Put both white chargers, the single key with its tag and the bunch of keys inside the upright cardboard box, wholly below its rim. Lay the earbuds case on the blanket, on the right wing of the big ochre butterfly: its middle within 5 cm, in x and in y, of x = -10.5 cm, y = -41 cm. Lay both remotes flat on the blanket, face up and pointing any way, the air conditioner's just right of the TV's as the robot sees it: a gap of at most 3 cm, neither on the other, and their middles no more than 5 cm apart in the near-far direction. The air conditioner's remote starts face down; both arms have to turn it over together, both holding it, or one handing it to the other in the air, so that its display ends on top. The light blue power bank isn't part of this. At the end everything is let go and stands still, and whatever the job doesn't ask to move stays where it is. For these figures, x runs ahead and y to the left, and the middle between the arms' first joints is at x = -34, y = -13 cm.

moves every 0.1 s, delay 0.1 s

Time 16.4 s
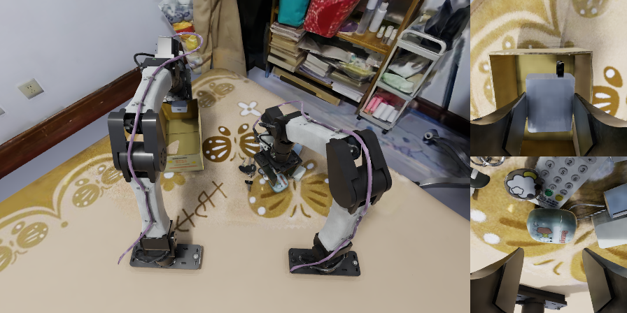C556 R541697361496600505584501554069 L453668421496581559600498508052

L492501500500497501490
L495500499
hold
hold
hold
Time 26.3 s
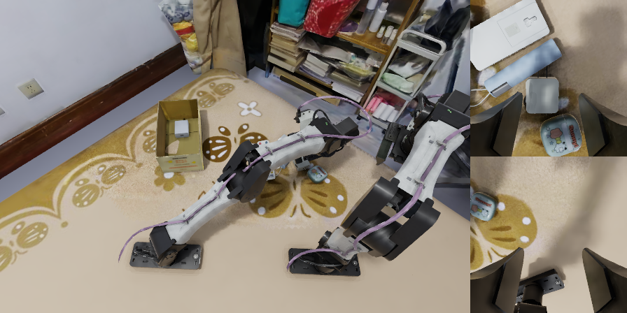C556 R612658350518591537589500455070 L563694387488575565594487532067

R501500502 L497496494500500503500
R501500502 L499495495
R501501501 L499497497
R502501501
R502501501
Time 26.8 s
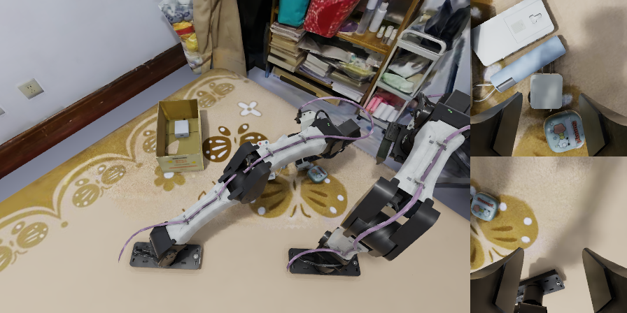C556 R612658350518591537590501456070 L562693385486575565594489532067

R502501501
R501501501
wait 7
L502507498500502502500
L503515495500504503500
L503525495500504503500
L502535495499504503500
L504528498
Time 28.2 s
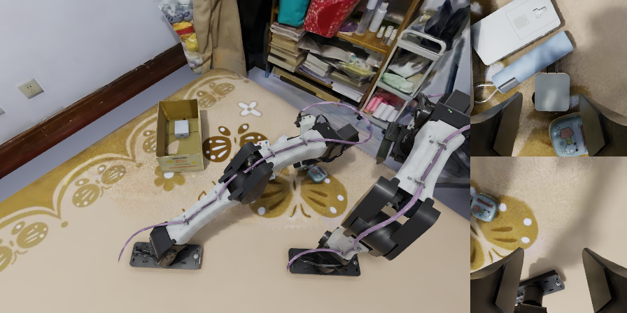C556 R612658350518591537590501456070 L561699383484575564595494531067

L507520501502502498500
L508510502502502497500
L506504501502502498500
L505502500
L502502499
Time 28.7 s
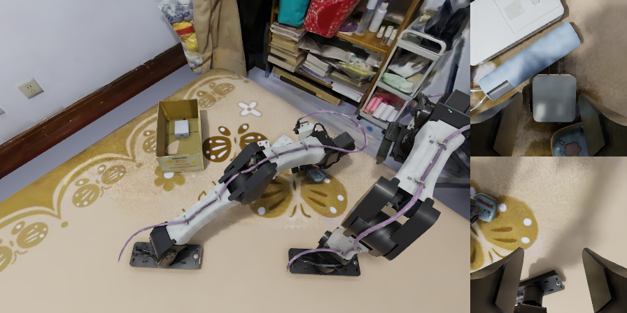C556 R612658350518591537590501456070 L562705383484575564595494530067

L502501499
L501501499
hold
L501498499
L501498499
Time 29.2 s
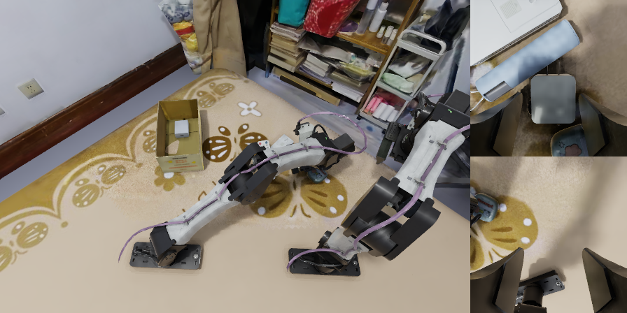C556 R612658350518591537590501456070 L562706383485574565595494529067

L500498499
L500498498
L500498498
L500498498
L500498498499500499460
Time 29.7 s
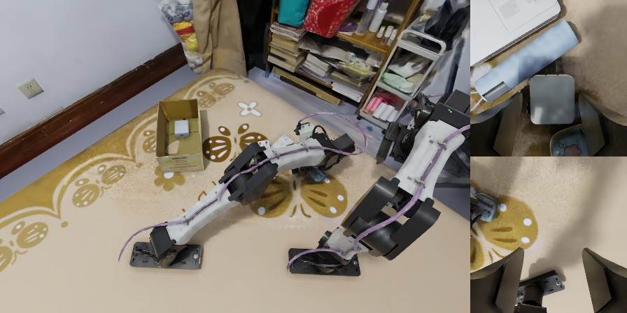C556 R612658350518591537590501456070 L562706383485574566596494529067

L500498498499500499460
L501498499499500499460
L501498499499500499460
L501498499499500499460
L501498499499500499460
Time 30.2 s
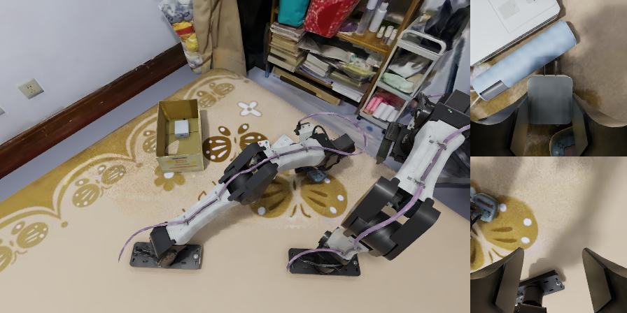C556 R612658350518591537590501456070 L562706383485574566595493529046

L501498499
L501498499
L501498499
L500498500
L500498500
L500498500
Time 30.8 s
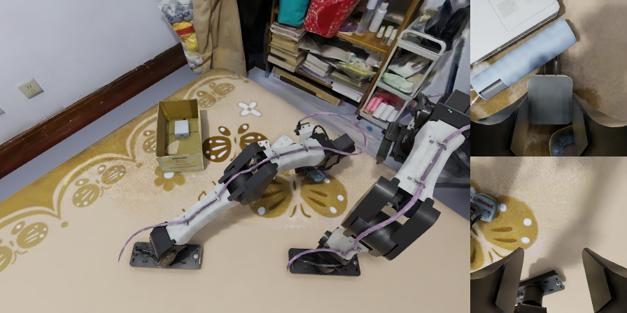C556 R612658350518591537590501456070 L562706383486574565596493529046

L500498501
L500498501
L500498501
L500498501
L500498501
L500498501
L500498501
L503496499
L505493497
L506489498
L504489498
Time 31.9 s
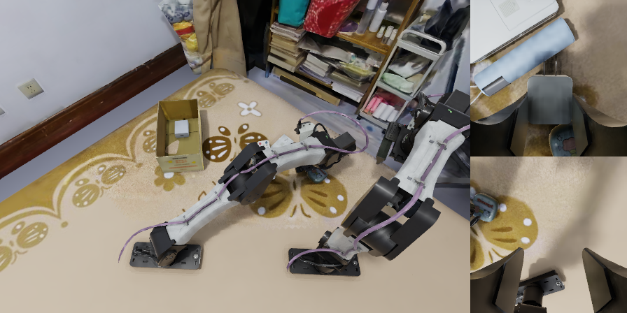C556 R612658350518591537590501456070 L563704383487575565596492529046

R495505503499496500506 L499477499502500499490
R490510505497492500506 L493463500503499498490
R480521509494484500500 L474450507505500498490
R471530514492477499500 L456439515506501497490
R464539518489470498500 L438449522506503499490
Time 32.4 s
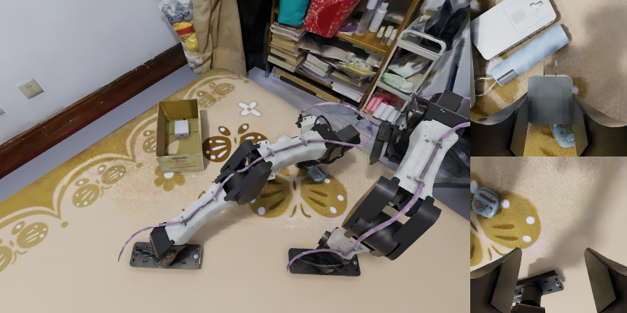C556 R608662352513592536593501464075 L560692381488575565596492527046

R461542520488467497500 L431463536507503499490
R461544521488465497500 L428479540507503501490
R461544522488464497500 L432487538506505503490
R462544521488463496500 L436486536506507502490
R462544522488463496500 L437481535506508502490
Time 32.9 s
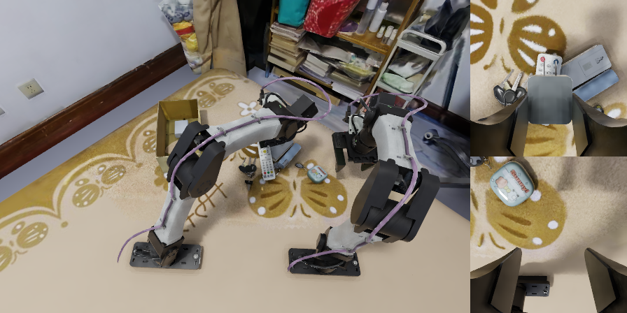C556 R590680361499598522600499510075 L527677389486573566596494527046

R465540519489466497500 L435477536507508501490
R470536516490470497500 L434476537507508502490
R479525511493477498500 L433478536507509503490
R486516510496482498500 L434480535506509503490
R494506507498489498500 L433481534506510504490
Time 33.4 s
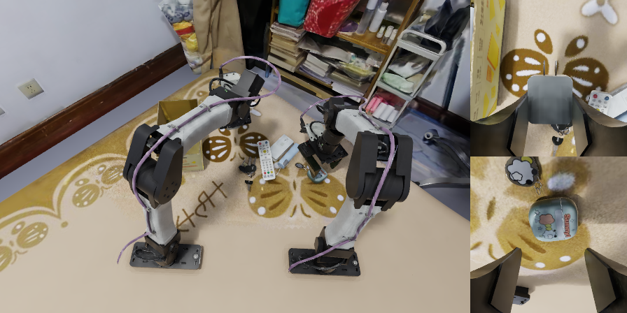C556 R575695367494600507588502548075 L496668400487571569597496524046

R498500505500494498500 L433481534506510504490
R501497504500497499500 L433480534506511504490
R501496503 L433480535506511504490
R501496502 L440493535507511503490
R501496502 L448502536509511503490
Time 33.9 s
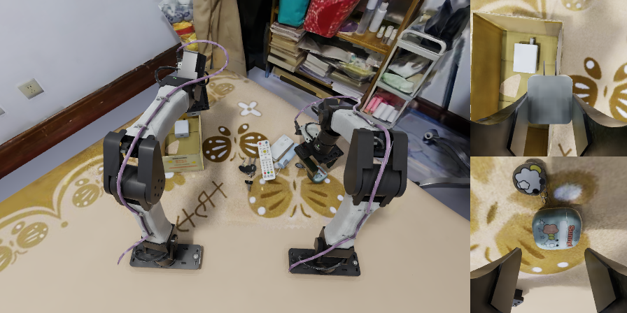C556 R574697368494600506585502553075 L464662408486572568598500520046

R501497501 L471515531509510502490
R500498499 L489527526508509502490
R500500497 L501526521506507501490
R500500496 L502516520506505500490
R499500496 L503506522507504500490
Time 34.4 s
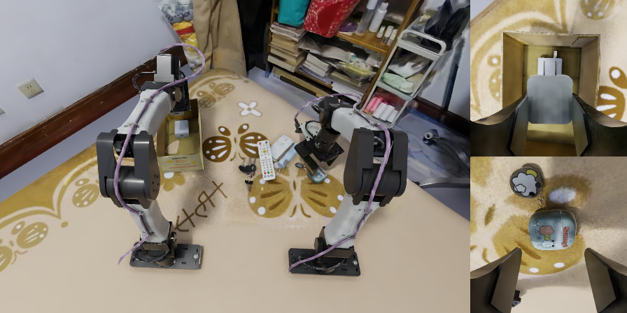C556 R575696370495600507584500554075 L452667412489570571599501514046

R499499496 L502506520506503500490
R499499497 L501508518505502500490
L500508517504502500490
L500508515504501500490
L499505512504501500490
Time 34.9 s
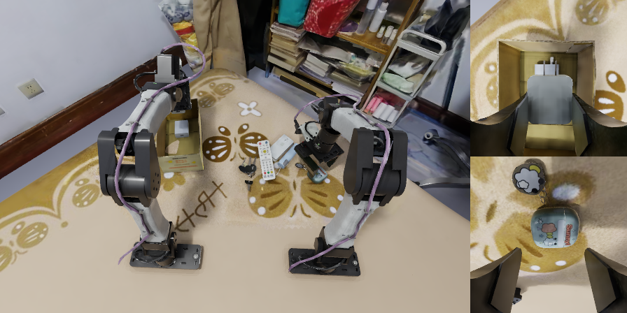C556 R574696369495600505584501554075 L453667414491568573599500511046

L499499509504500500490
L499495508504500500490
L498495505503499500490
L498497503
L498499501
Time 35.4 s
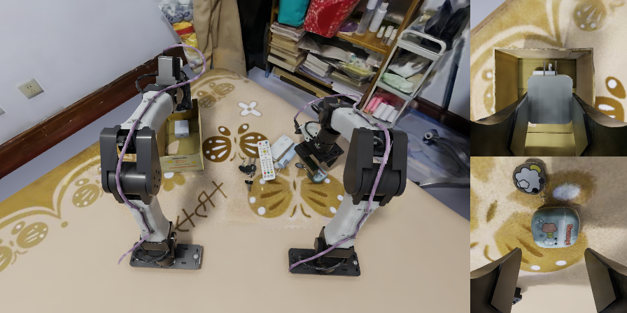C556 R574696369495600505584502554075 L453668417492566575599500511046

hold
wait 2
R502505501500499500500 L496509500
R503510501500498500500 L492519500
R504518501 L493538500
R504526501501497500500 L496554499
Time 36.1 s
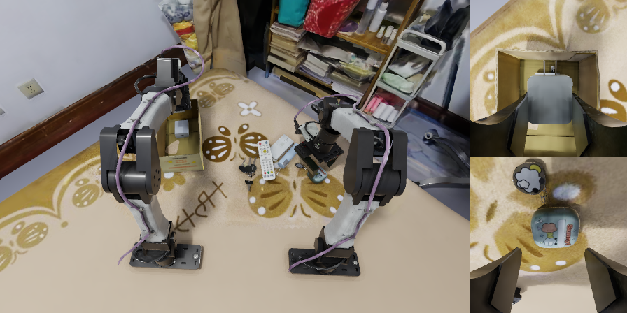C556 R574697369495600505584502555075 L451671417491565575599500512046

R503531501 L501557501
R502532499 L503550504
R502527502 L502532507505502500490
R502524502 L502520509506501500490
R502518502 L502507508506501500490
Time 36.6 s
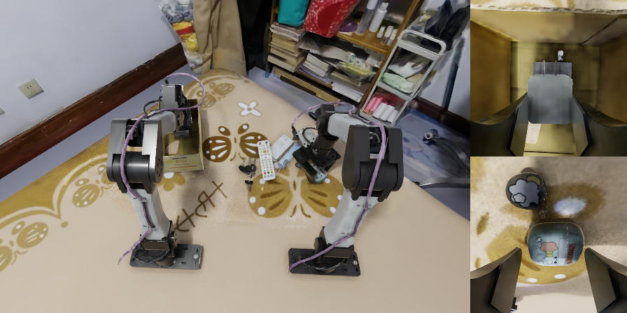C556 R574704369495600504582502557075 L451694415491569572599501512046

R502514500 L502501506504501500490
R502511499 L502499503
R502510498 L502500501
R502510497 L502501499
R501508497 L502502499
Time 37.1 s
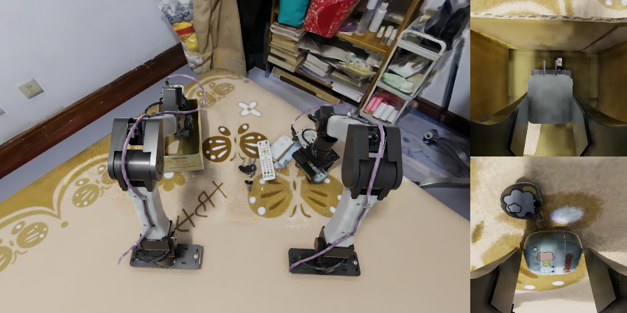C556 R575706370495600506582501557075 L451694417491566575599500512046

R501505499 L502502499
R501503500 L502502498
R501503499 L502502498
R501503498 L502502498
R501503499
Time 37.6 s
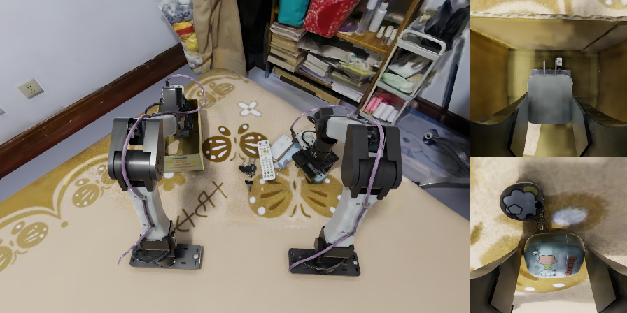C556 R575707369495600505582501557075 L451695417491566575599500512046

R501503498
R501503499
R501503499
R501503498
R501503498
R501503498
R501503499499501500460 L500500500500500500514
R501503499499501500460 L500500500500500500512
R501503499499501500460 L500500500500500500510
R502503499499500500460
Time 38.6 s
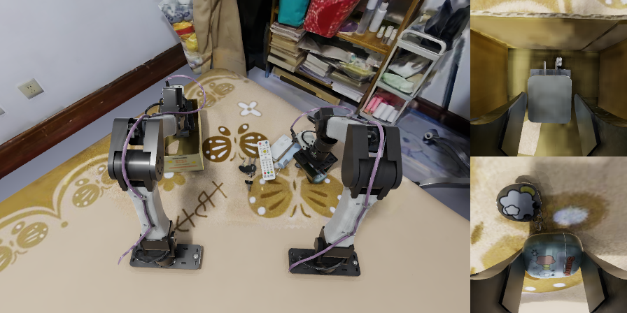C556 R574707369495600505582501557061 L451695417491566575599500512057

R501503499499500500460
R501503499
R501503499
R501503499
R501503499
R501503499
R501503499
R501503499
R501503499
R501502499
R501503499
R501503499
R501503499
R501503499
R501503499
R502492498500502500490 L500489500
R502481497 L500477500
R506480489501513500490 L502453498
R511479482503522500490 L504427500500501500500
R513478475504530501490 L519413491497503500489
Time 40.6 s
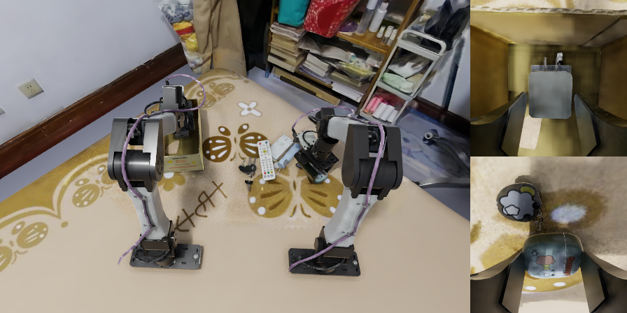C556 R576707368495600505584502554061 L451692416491569572599500512057

R512479472506534501490 L535415478492505499489
R511481476507536500490 L556448458482507499494
R511483478508536500490 L565479443473507499500
R512484481508537500490 L566500434468506500500
R512485482509537499490 L561504433467504501500
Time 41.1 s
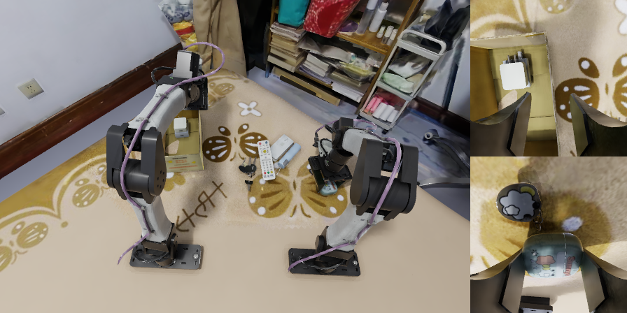C556 R581705356497600508598502521061 L468667413501572569600499500046

R510486487508531499490 L558507437467503502500
R507487490508526499490 L557509438467503503500
R504487498507517499490 L557511437467503504500
R502488502506511499490 L558511436467503504500
R501488505505506499490 L551528440467502505500
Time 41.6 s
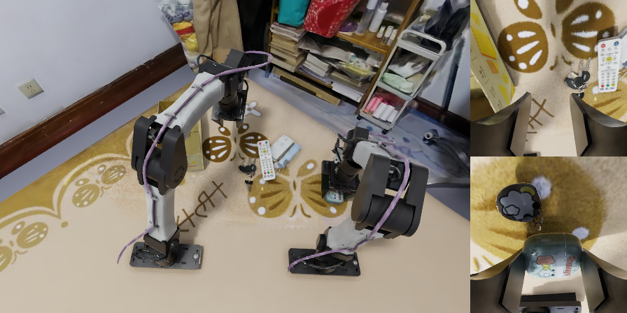C556 R585704348500599511599502485061 L498667394509591540599496486046

R501488505505504499490 L543544444467502507500
R501488505505503498490 L523559457472499508500
R501488505505503498490 L510564469477497509500
R501490505504502499490 L499551480484496508500
R500493503503501499490 L497540488489496506500
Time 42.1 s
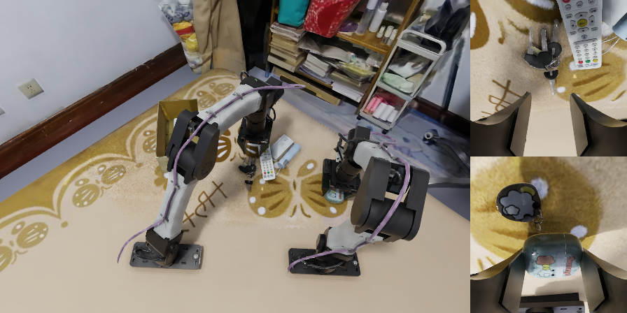C556 R585702349501599515598501481061 L517687377503600506598498479046

R500496502 L498523493494497504500
R500497502 L498511494496497502500
R500498502 L497505493496498502500
L496504492496498502500
L495504491495498503500
